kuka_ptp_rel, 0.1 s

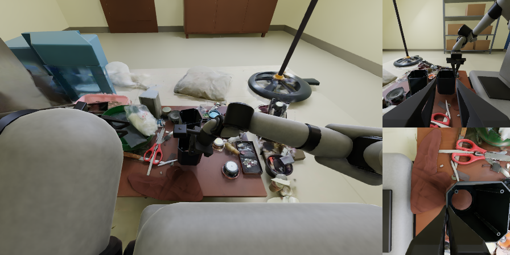R joints -38 36 -61 -130 9 64 -42, 377 59 123, -1 46 -89, 100 1 -1, 3. L joints -26 85 -57 -92 90 -48 -93, 396 276 236, 12 -99 8, -99 -12 -1, 36. Torso joints 21. Base. Camera 66 62 578, 70 0 -72, 0 -100 1

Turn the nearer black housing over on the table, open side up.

R: PTP_REL {A1 -0.23, A2 -0.44, A3 -0.17, A4 0.37, A5 -0.49, A6 0.16, A7 0.34}
R: GRIP(0.0)
L: GRIP(36.3)
